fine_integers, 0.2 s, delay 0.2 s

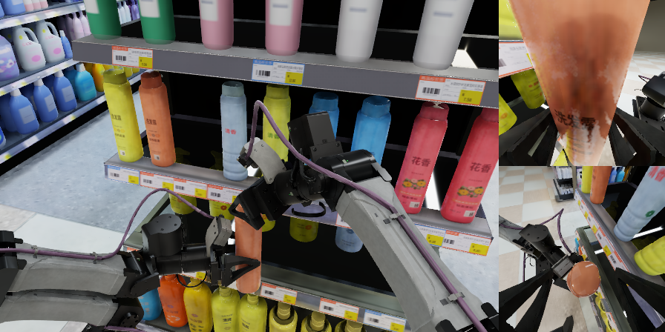R 177 4 350, 27 77 -58, 95 -32 2, 85. L 179 2 201, 47 -88 -5, -88 -47 2, 58. Camera -325 -160 765, 80 26 -55, 31 -95 0
17701,437,34988,-19506,-14164,-10129,8471,17858,189,20079,16128,-9464,15066,5813

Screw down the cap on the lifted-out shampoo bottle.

17844,560,34354,-19601,-14084,-9830,8552,17988,90,20694,15882,-9421,15325,1767
